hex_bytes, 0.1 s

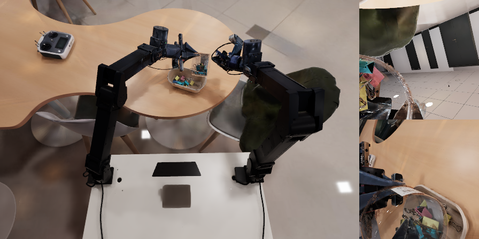R 134 657 626, -64 44 63, 65 75 14, 0. L 64 677 674, 95 29 11, -2 -31 95, 4. Camera 849, -2 89 46, 100 2 0

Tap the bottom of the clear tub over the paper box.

80C7FC7EE800800800FFF800800800800800800FFF
